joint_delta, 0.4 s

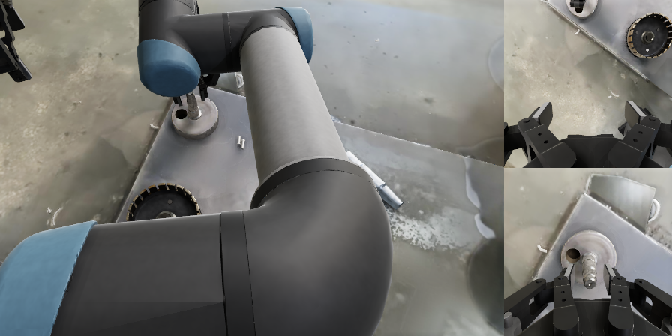R joints -143 -51 76 -116 -90 -8, 498 208 88, 0 -1 -100, 71 -71 1, 36. L joints -203 -118 117 -89 -90 18, 325 338 309, 0 -1 -100, -65 -76 1, 85. Camera 144 -141 784, 37 22 -90, 52 -86 0

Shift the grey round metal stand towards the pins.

R500501501499500500495
